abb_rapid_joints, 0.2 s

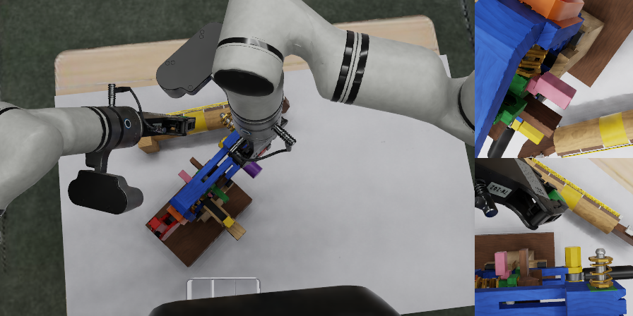R joints 86 99 -133 -68 82 93 33, 301 -34 276, -5 -4 -100, 63 -77 0, 18. L joints -30 -102 109 83 121 67 -13, 374 78 197, 22 -48 -85, 34 85 -40, 22. Camera 147 14 1018, 19 -2 -98, -11 -99 0
T_ROB_R: MoveAbsJ [85.7,99.5,-132.8,-67.7,81.7,93.2,32.6], vmax, fine, tool0;
T_ROB_R: g_MoveTo 17.7;
T_ROB_L: MoveAbsJ [-30.4,-101.6,108.7,82.9,121.2,66.8,-13.3], vmax, fine, tool0;
T_ROB_L: g_MoveTo 21.8;

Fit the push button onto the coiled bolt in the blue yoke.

T_ROB_R: g_MoveTo 0.0;
T_ROB_L: MoveAbsJ [-27.6,-102.7,106.6,87.5,122.9,66.9,-22.4], vmax, fine, tool0;
T_ROB_L: g_MoveTo 0.0;
